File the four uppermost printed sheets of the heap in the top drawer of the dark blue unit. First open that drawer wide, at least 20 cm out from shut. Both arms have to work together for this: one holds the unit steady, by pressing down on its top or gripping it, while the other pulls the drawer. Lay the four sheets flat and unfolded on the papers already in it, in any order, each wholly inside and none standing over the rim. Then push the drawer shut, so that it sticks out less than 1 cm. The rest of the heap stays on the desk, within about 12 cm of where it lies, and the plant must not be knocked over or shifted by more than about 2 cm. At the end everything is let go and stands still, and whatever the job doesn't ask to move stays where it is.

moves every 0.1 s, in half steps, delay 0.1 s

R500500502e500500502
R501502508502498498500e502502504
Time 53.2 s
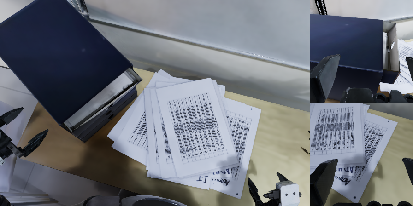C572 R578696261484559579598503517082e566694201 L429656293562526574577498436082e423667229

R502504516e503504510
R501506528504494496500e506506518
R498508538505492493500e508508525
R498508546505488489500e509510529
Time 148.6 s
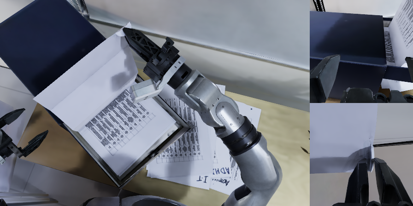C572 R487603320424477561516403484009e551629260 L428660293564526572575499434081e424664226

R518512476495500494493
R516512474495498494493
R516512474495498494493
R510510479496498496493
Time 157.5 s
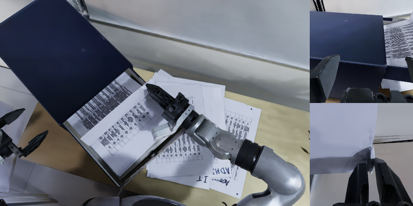C572 R495647311423486563511401491009e568641257 L428660293564526572575499434081e424664226

R509506485487498485493
R504516480478496482493
R506522479474496478493
R506516479480496482493
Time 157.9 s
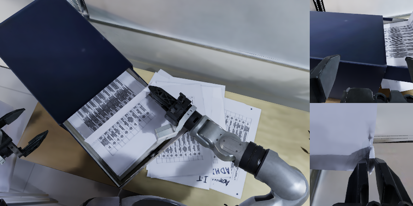C572 R498649310423499564501400499009e569639255 L428660293564526572575499434081e424664226

R504520480478496480493
R506522477474496476493
R506516481480498482493
R508518483478498482493
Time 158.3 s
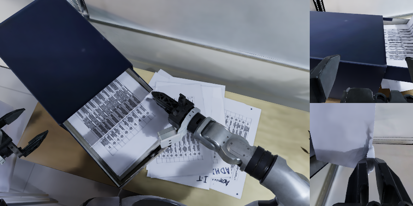C572 R499653308424518562487402513009e570637251 L428660293564526572575499434081e424664226

R510522483476500478493
R509514485480500482493
R511516485478500480493
R512520483474498478493
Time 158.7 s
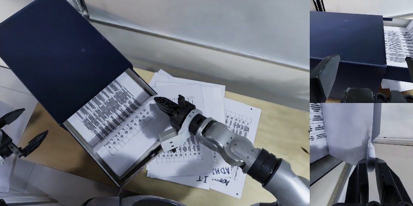C572 R501657305427535559476406526009e570635249 L428660293564526572575499434081e424664226

R511516485478498482493
R512522483476500480492
R514528481471500475492
R512526483476500478492
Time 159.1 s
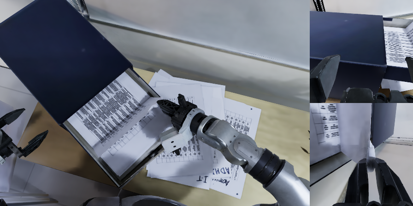C572 R503659303432550554466413537009e569633248 L428660293564526572575499434081e424664226

R515528485474500478492
R516534480471498475492
R512530483474498476492
R514534481471500475492
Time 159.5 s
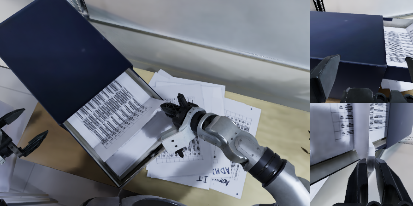C572 R506661301438563547456423547009e568632248 L428660293564526572575499434081e424664226

R516538476469500473492
R514534479472500477492
R516534476470498477492
R516536476467498473491
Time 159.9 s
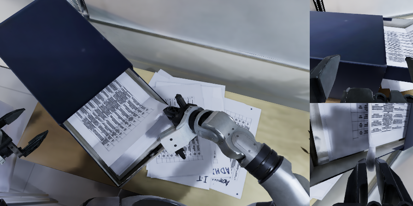C572 R508665299447576538448436556010e565630249 L428660293564526572575499434081e424664226

R514530481474498476491
R509530487482500484490
R505532489487500489490
R505538491487500491490
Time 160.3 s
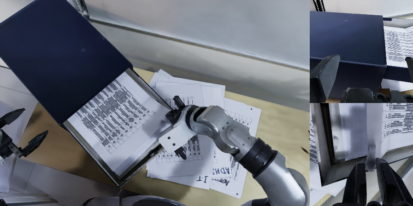C572 R510670297457586527441450563012e562629252 L428660293564526572575499434081e424664226

R503542492487500491490
R503540492489500491490
R501534492491498491490
R501524494493498493490
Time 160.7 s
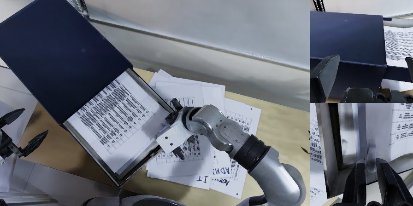C572 R510676296461590521439458567013e561630254 L428660293564526572575499434081e424664226

R502512496496498496514
R502504496498500498507
hold
R502502496
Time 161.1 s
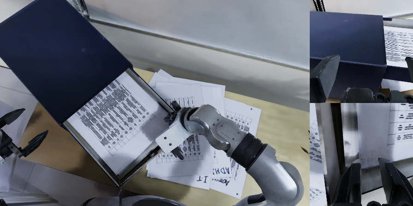C572 R510678296462591520438460567020e560630255 L428660293564526572575499434081e424664226

R500502496
hold
hold
hold
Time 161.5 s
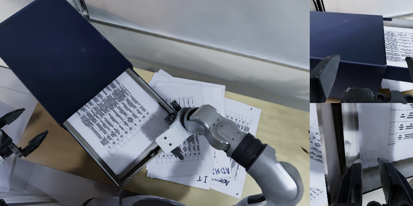C572 R510678296463591520438460567019e560630255 L428660293564526572575499434081e424664226

hold
R500488498502498502500
R500476500
R498466500505500506500
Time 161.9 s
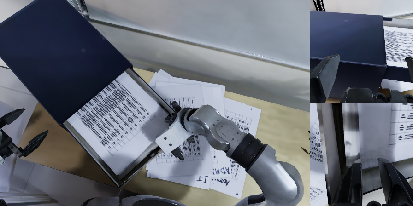C572 R510678295463591519437461567019e561630255 L428660293564526572575499434081e424664226

R496458504507500507500
R497456506509502509500
R497456506509500509500
R496462504507502509500
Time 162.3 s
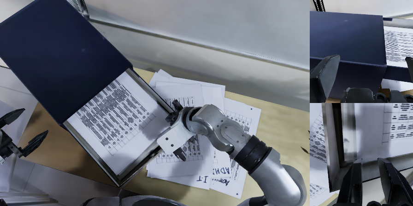C572 R510673295462590521437458566019e561629253 L428660293564526572575499434081e424664226

R494474505505500508500
R496484504
R496488504
R496490504
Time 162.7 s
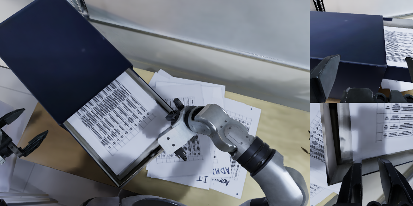C572 R510670295460589522438456565019e561629252 L428660293564526572575499434081e424664226

R498490504
R498492504
R498494502
R498496502
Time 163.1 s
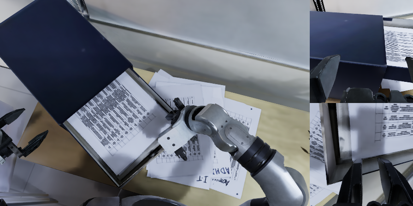C572 R510669295459589523438455565019e562629252 L428660293564526572575499434081e424664226

R498496502
hold
hold
hold
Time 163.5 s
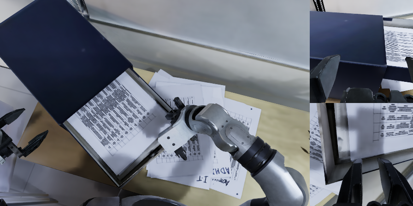C572 R510669296459588523439454565019e562629252 L428660293564526572575499434081e424664226

hold
R511498515501512506500e508506497
R549494552504542524500e533522489
R611496592510582543500e562544472
R681508609515616549500e576558453
R727524589518626538500e569558439
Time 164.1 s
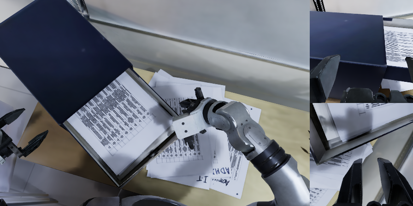C572 R523668307454578542473443578019e568633248 L428660293564526572575499434081e424664226

R730534550514616523500e550548439
R668530518509580509500e530530455
R581516504504538500500e512514481
R524504502502510498500
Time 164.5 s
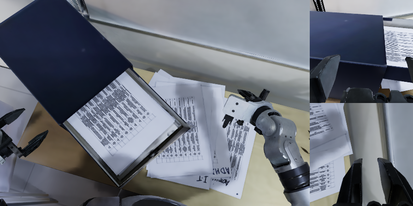C572 R559672315479569570533438571019e578642239 L428660293564526572575499434081e424664226

hold
R496502500
R496504500
R496504500
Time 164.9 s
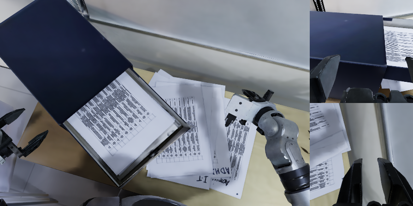C572 R561673315482568571535437569019e578642238 L428660293564526572575499434081e424664226

R496504500
R496502498
hold
R494514497496500498500e500502502
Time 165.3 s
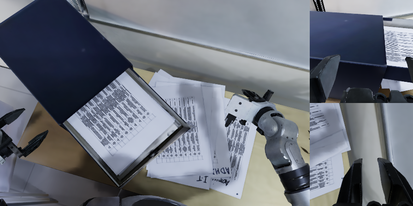C572 R560673315482568571534437570019e578642238 L428660293564526572575499434081e424664226

R487548487487498495500e501506508
R475592470475494490500e501510514
R461632445464488485500e502518520
R454660416454484480500e502524526
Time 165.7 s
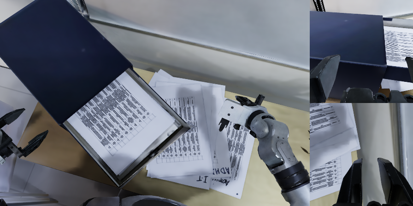C572 R557683312482576563530443577019e578644240 L428660293564526572575499434081e424664226

R451668388450478479500e502530526
R449656366452474478500e502534526
R452634354456472482500e504538522
R456606352460470486500e504538518
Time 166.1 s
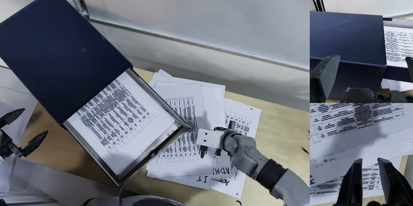C572 R547712292485593534513467594019e579649245 L428660293564526572575499434081e424664226

R465578363467470491500e503534512
R473550388475474494500e503526508
R485530423484484498500e502518504
R494514458492492499500e500508502
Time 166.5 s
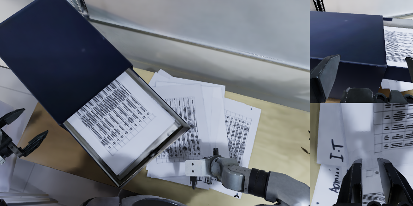C572 R541725271485598514496485599019e579655247 L428660293564526572575499434081e424664226

R500508480
R501506486
R501504490
R501504488
